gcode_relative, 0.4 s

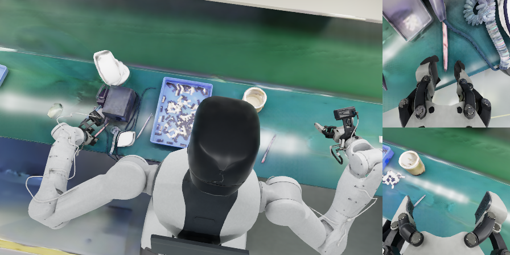R 355 -451 280, 76 30 -58, 36 -93 -1, 120. L 201 549 26, 28 -8 -96, -56 -82 -10, 29. Camera -98 33 1428, 28 4 -96, 15 -99 0

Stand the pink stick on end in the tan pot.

T2 G91 G1 X2.1 Y-0.1 Z-3.5 A-0.1 B-0.1 C0.1 S28.5
